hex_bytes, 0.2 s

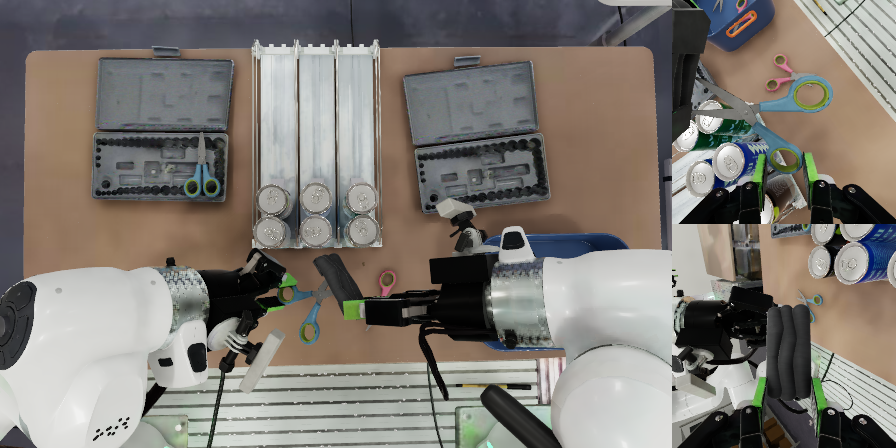R 48 567 -80, -81 58 -10, 58 82 -1, 43. L -63 658 -68, 57 82 -1, -45 31 -84, 34. Camera 856, 3 100 5, 100 -3 0

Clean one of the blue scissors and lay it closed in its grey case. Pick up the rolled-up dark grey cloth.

8687FC759800800800F91800800800800800800FFD
